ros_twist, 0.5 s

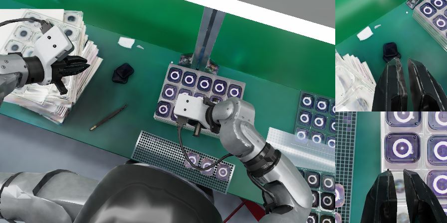R 241 21 74, -8 45 -89, 99 17 0, 11. L 227 281 197, 62 -36 -69, -50 -87 0, 8. Camera 102 20 720, 20 9 -98, 43 -90 0

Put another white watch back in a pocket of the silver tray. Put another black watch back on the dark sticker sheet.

right_twist: {linear: {x: 0.015, y: 0.009, z: 0.004}, angular: {x: 0.02, y: 0.00, z: -0.02}}
right_gripper: {position: 0.010}
left_twist: {linear: {x: -0.001, y: 0.058, z: 0.013}, angular: {x: 0.05, y: 0.09, z: 0.16}}
left_gripper: {position: 0.006}
